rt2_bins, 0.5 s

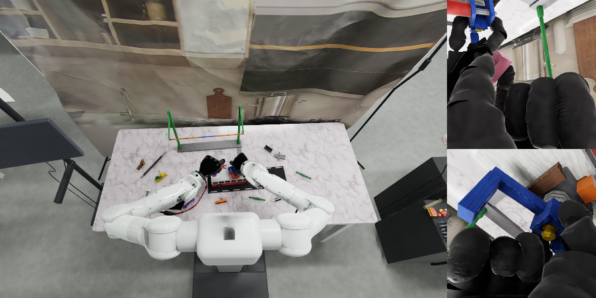R 448 -57 130, -8 20 -98, -97 -25 3, 30, tips 0 -141 199, -8 -167 189, -12 -132 120, 20 -127 119, 24 -145 107. L 412 25 233, 13 -72 -68, 90 -20 38, 12, tips -6 147 204, -2 160 189, -15 134 118, 3 130 110, 11 131 104. Camera -185 2 1382, 52 1 -85, -2 -100 -2

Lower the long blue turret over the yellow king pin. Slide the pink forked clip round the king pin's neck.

0 128 128 128 128 128 127 141 123 133 130 125 123 130 128 128 128 128 128 128 128 128 128 128 128 128 128 128 128 255 128 128 128 128 128 128 128 128 128 128 128 128 128 128 128
